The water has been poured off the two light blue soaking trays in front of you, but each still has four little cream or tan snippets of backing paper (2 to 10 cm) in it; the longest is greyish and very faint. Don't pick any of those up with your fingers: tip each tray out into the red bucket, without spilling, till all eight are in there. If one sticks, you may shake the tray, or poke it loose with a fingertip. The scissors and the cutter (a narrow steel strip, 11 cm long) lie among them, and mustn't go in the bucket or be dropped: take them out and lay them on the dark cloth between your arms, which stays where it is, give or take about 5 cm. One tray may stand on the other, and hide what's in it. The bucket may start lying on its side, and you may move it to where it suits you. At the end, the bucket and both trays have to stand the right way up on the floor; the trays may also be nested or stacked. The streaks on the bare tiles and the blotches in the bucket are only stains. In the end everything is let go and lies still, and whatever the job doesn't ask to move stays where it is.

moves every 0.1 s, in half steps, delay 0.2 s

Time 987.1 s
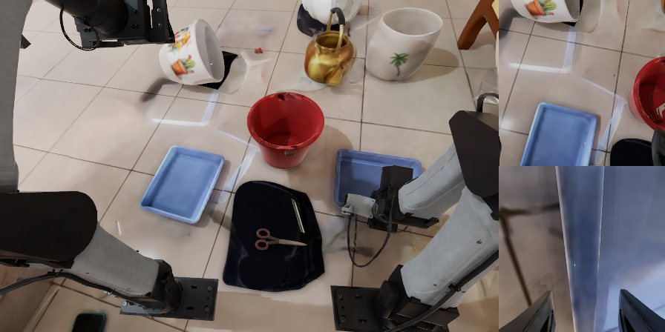C558 R581672308528591530524464590045 L446554355504576565600500494098

hold
R500492500
R500482502502500500500
R501460508508500499500
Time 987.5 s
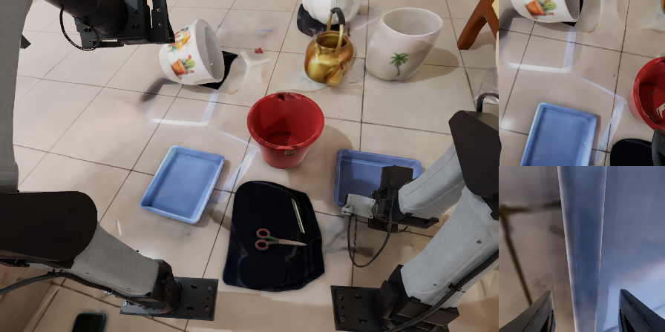C558 R581672308528592529524464590045 L446554355504576565600500494098

R503438516515500495500
R497422509514502498500
R494418499510504500500
R489412506512512508500
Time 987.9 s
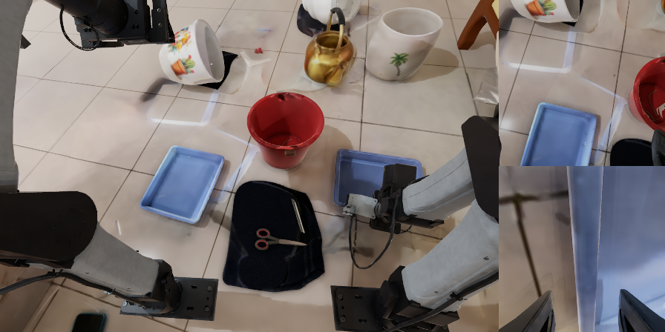C558 R581667306529592528524465591045 L446554355504576565600500494098

R483408517513518514500
R478394547522528521500
R475376579534534522500
R469370589539538528500
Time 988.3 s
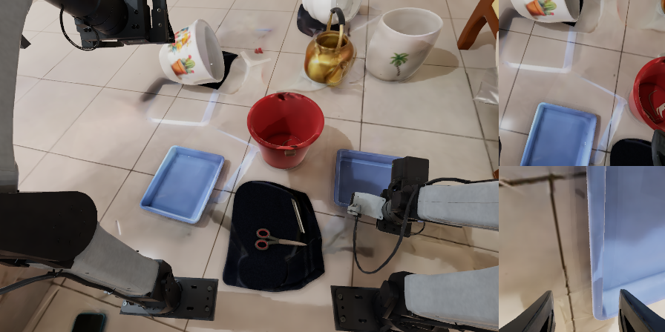C558 R579656301527594521530471591045 L446554355504576565600500494098

R464370586538540532500
R462370582536542534500
R461368580536544534500
R461366578536544534500
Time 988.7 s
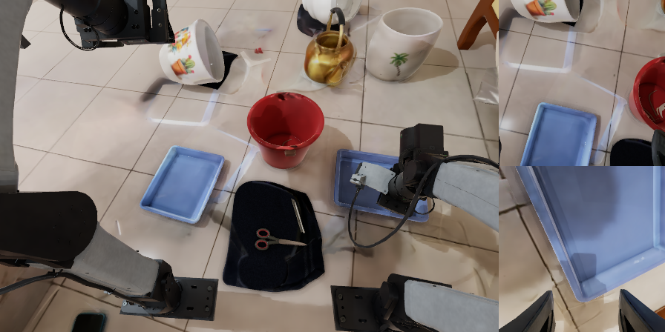C558 R576638309521594527549466580045 L446554355504576565600500494098

R459364576536544534500
R458364574537544536527
R458364570535544536527
R457364567533544537538
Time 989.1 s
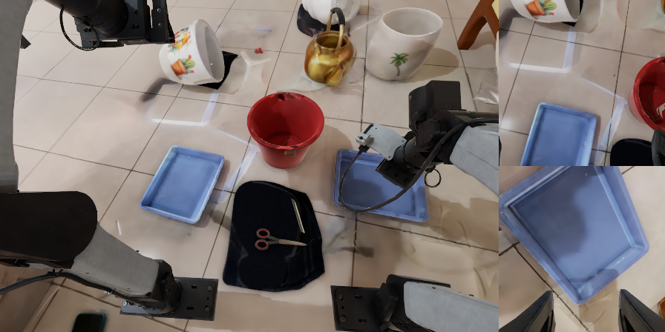C558 R571620319515593534569466564052 L446554355504576565600500494098

R457368567531542537527
R459372564529542538512
R458374562529542540500
R458372560529542540500
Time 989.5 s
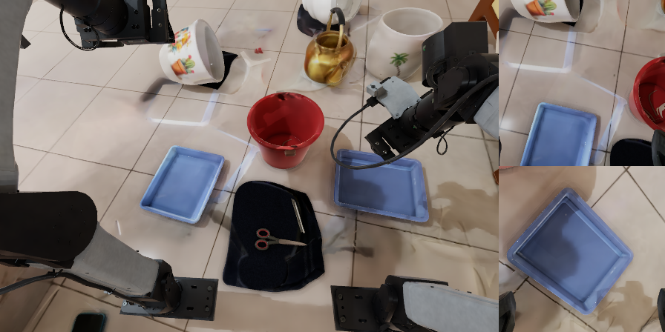C558 R566600328511590543585469543097 L446554355504576565600500494098

R456370559529542540500
R456370559529542540500
R457372556527542538500
R462382549525540536500
